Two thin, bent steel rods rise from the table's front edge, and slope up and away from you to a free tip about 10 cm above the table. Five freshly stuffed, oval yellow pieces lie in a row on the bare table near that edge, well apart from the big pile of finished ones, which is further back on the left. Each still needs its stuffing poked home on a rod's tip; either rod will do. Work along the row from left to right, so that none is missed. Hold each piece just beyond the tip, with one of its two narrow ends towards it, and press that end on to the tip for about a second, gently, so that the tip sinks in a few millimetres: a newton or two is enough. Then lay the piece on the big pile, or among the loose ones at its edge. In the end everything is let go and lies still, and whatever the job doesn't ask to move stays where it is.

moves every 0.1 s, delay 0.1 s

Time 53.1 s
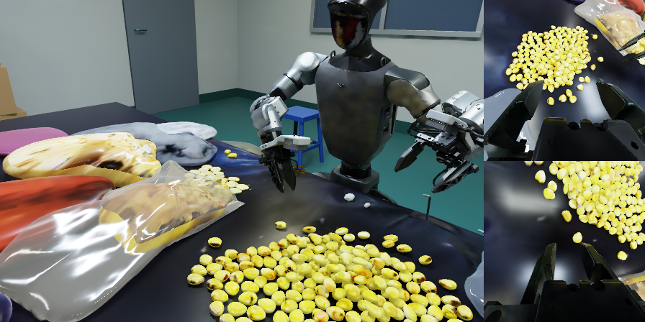C523 R523591430531580449432482429035e510560497 L578570397424558470460495592082e623568438

R486494522502496500500
R483494526502496501500
R475494534503496502500
R485494523501496501500
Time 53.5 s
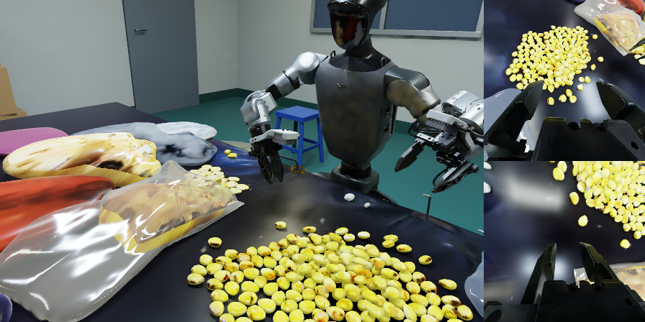C523 R517590440531584455437483424035e506557505 L578570397424558470460495592082e623568438

R484494523502496501505
R483495527502496501505
R476495534503496503500
R485494522501497501500
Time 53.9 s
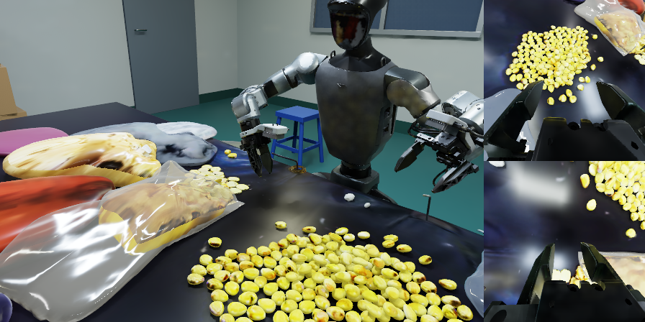C523 R511590450532587462442486420039e504554513 L578570397424558470460495592082e623568438

R485494523501497502500
R484496529502496502500e498484524
R480497536503495503500e498479529
R487497524501496501500
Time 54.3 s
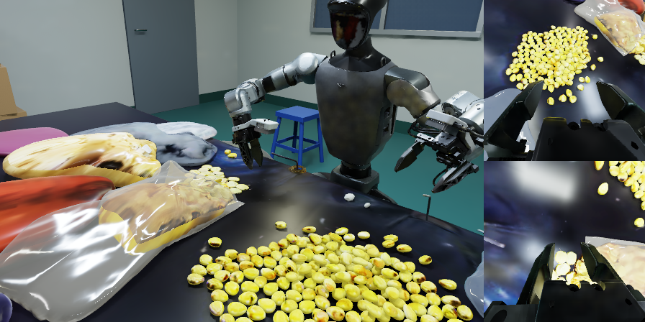C523 R505589461530590467448486416039e503550521 L578570397424558470460495592082e623568438

R489500525502497500505
R487501531502497502505
R482500538503497503500
R486497525501498503500
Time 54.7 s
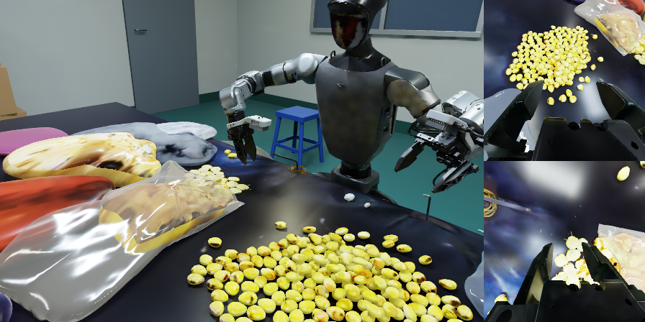C523 R501591472530592474454490412043e504545528 L578570397424558470460495592082e623568438

R488497524501497503500e503482515
R487499531502497503500e505479517
R487503541504496502500
R492502527502497501500
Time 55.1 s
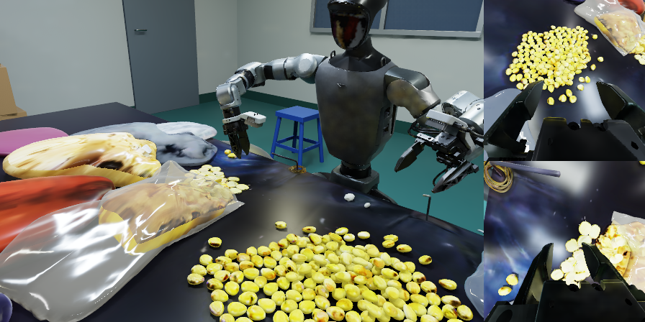C523 R498592483528594480460492409043e505539534 L578570397424558470460495592082e623568438

R490501527502497503500
R489501531502497504500
R485502541503497505500
R487500527501498504500
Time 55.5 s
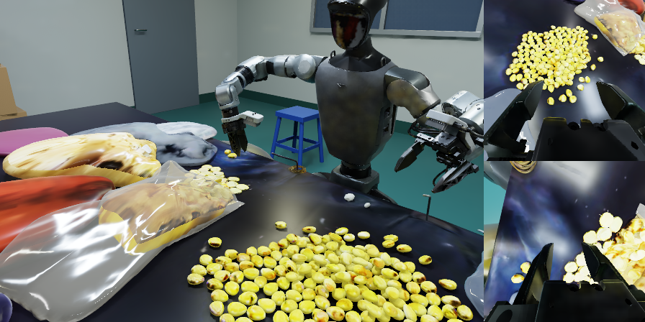C523 R496594495527595486465496406043e507535538 L578570397424558470460495592082e623568438

R487500527502497504506
R486501532503497505506
R485502539504497505500
R487501530502497504500
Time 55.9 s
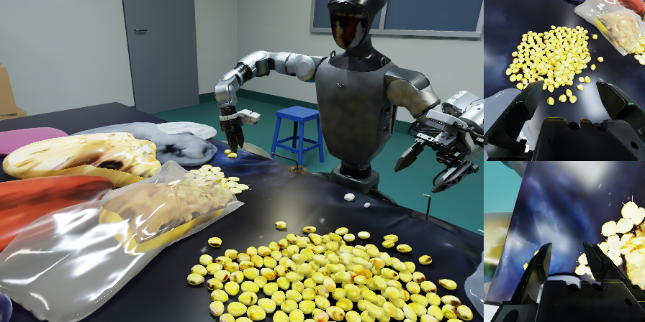C523 R493596505525596491471498404049e509532540 L578570397424558470460495592082e623568438

R488500525502498504500
R489500524503499504500
R489499524503499504500
R490499520502500504500
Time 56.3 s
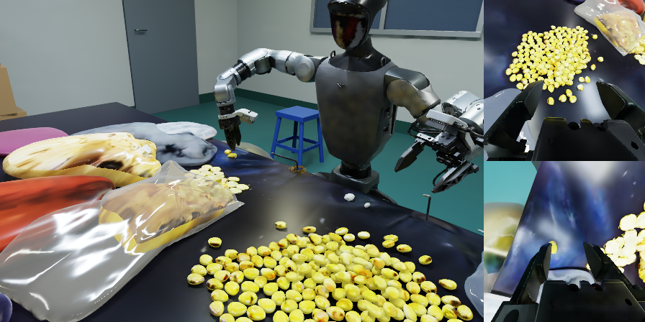C523 R491597512523597494476499403049e510531541 L578570397424558470460495592082e623568438

R491499518502500503500
R492499515502501503500
R492499514502501503500
R493499513502501502500
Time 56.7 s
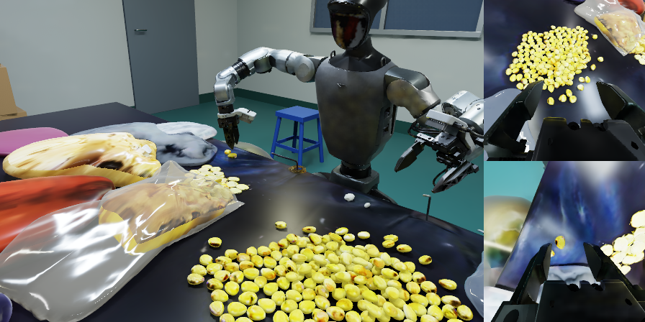C523 R490597516521598495478500402049e510530541 L578570397424558470460495592082e623568438

R492498513502501503500
R492498513502501503500
R494498510502502502500
R493497508502503502500
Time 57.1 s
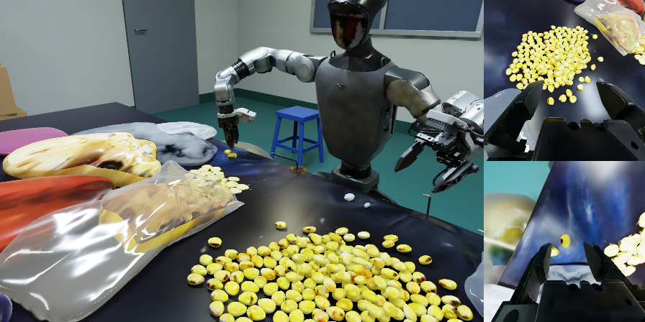C523 R489598519520598497479501402049e510530542 L578570397424558470460495592082e623568438

R494497505501503502500
R494497504500503502500
R495497504500502502500
R495497505501502502500
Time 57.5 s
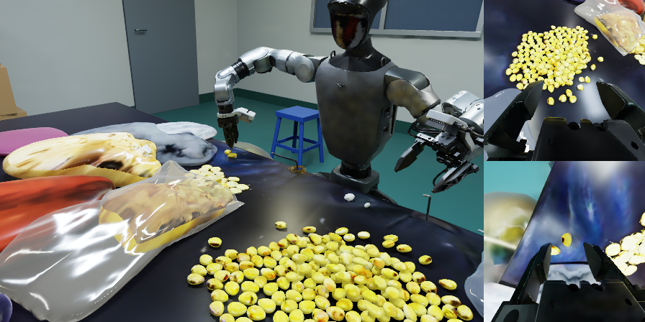C523 R489597520520598497479502402049e510530542 L578570397424558470460495592082e623568438

R496498503
R496498502
R497499502
hold
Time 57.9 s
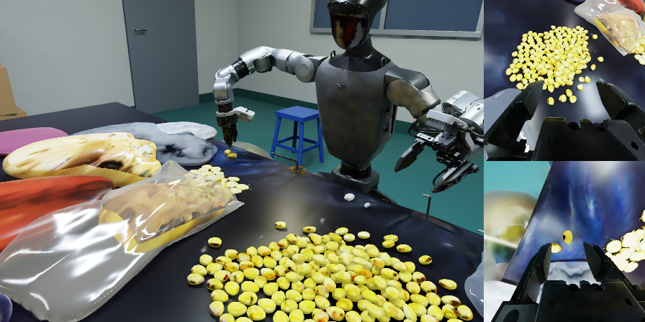C523 R487597520518598497477502403049e510530542 L578570397424558470460495592082e623568438

hold
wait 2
R500511499
R500522498500498500500
R499525499500497500493
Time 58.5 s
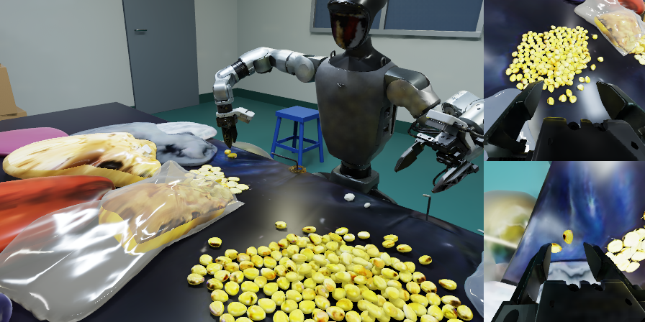C523 R488600520519598497478502402049e510532541 L578570397424558470460495592082e623568438

R498524500501497500493
R499518501501498500491
R500516501501499500494
R501509501501500500471
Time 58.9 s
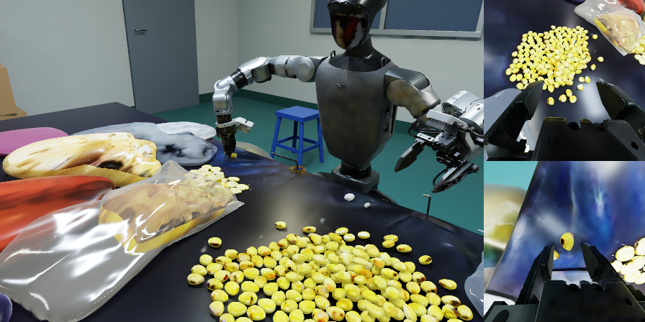C523 R487606520518598498480502402039e509538540 L578570397424558470460495592082e623568438

R501506500500500499473
R501502499500500500485
R501502499
R502502499
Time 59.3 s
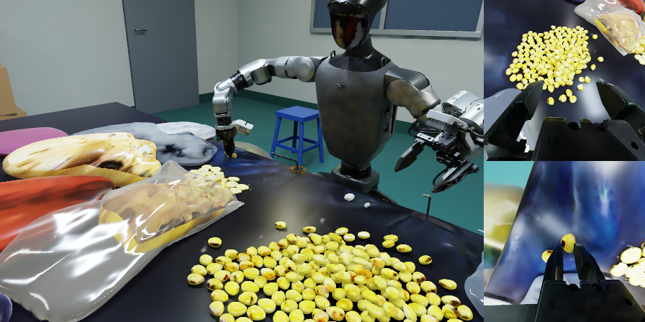C523 R487608520518598498480502402014e509539540 L578570397424558470460495592082e623568438

hold
R502486496498495502500
R503470493497490504500
R507463479495485506500
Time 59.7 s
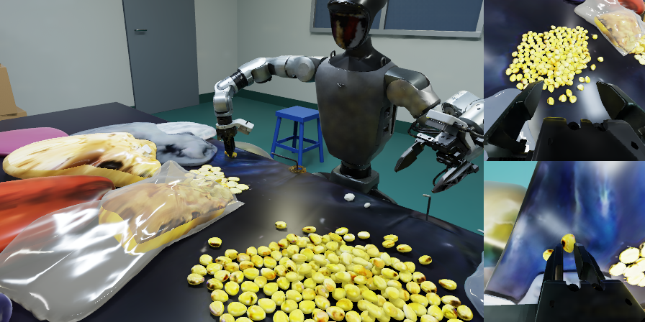C523 R487604521516599500485502401014e510535541 L578570397424558470460495592082e623568438

R512468462492481507500
R515478455491480507500
R515483456492481508500
R511490467494486506500
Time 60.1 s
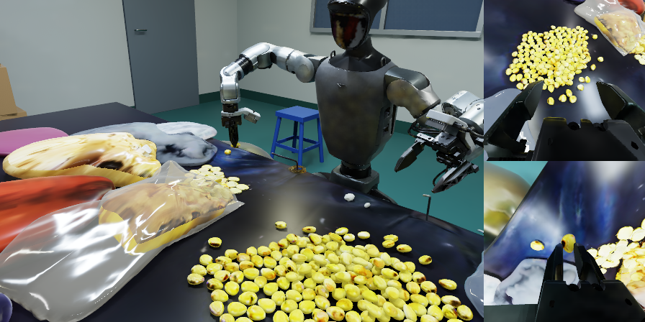C523 R492595509509599494507493400014e511526541 L578570397424558470460495592082e623568438

R510489468495486507500
R509488465495485508500
R510489469495487507500
R511489469495487507500
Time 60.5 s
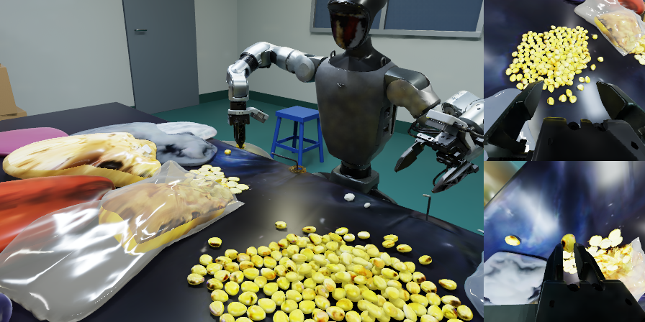C523 R496591498503599489525488404015e510527541 L578570397424558470460495592082e623568438

R511488467495485507500
R510489468495486506500
R511490470496486506500
R512490469496486507500
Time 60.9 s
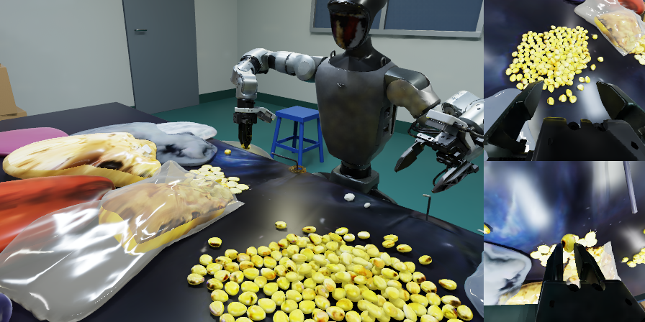C523 R499587487497599483541486410015e508532538 L578570397424558470460495592082e623568438

R511491473496487506500
R512492473496487506500
R512491472497486507500
R512491471496487506500
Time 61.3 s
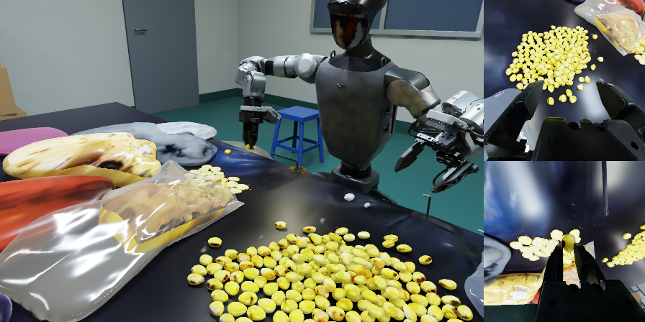C523 R503584476493597476557484419015e505537533 L578570397424558470460495592082e623568438

R513496480497489506500
R514499486498491505500
R515499487497491504500
R512498488497492503500e496497492
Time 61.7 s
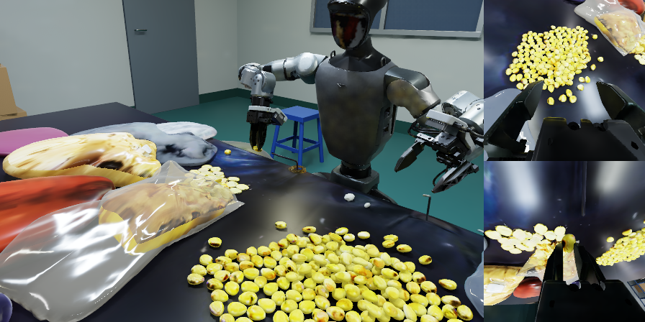C523 R508583471491596473567486427014e503540528 L578570397424558470460495592082e623568438

R510499491498494503500e497495493
R509500493498495502500
R510503497499497501500
R508502499
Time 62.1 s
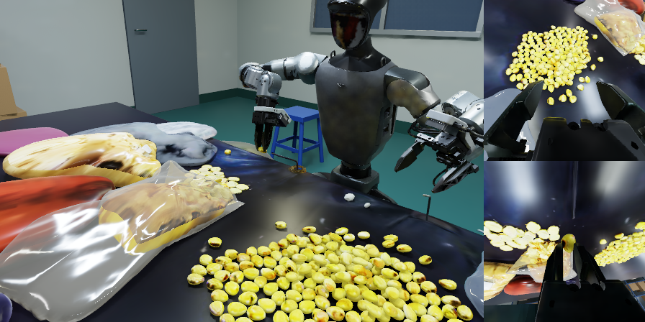C523 R511583469490595471571487431014e502540527 L578570397424558470460495592082e623568438

R508502502
R507502502e501494503
R504500500e500494502
R503500499
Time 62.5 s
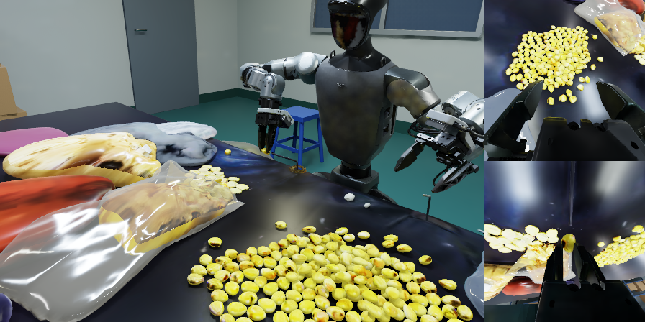C523 R512584470489595471571487431014e502539527 L578570397424558470460495592082e623568438

R503500498
R502499498
R502499498
R502499498
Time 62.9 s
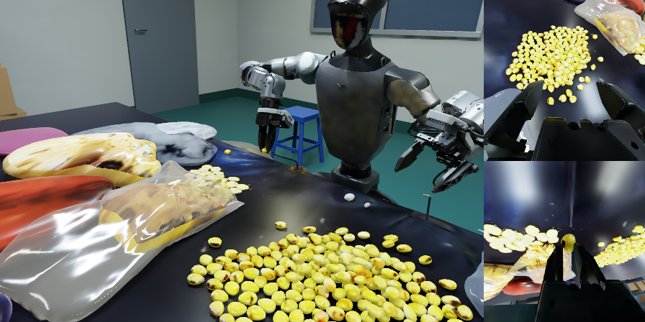C523 R513584470490595471572487431014e502539527 L578570397424558470460495592082e623568438

hold
hold
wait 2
R501500501
R501501503
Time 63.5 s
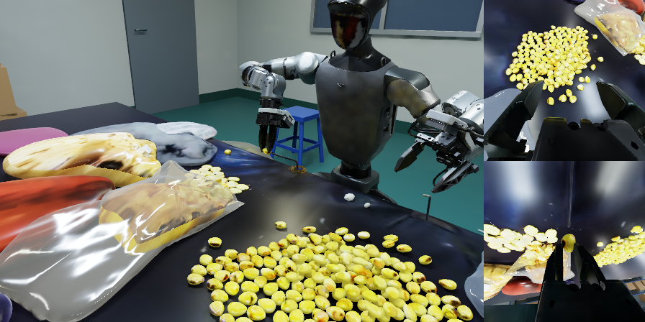C523 R513584470490595470572486432014e502539527 L578570397424558470460495592082e623568438

R503503505
R504503505
R505503505
R504503505
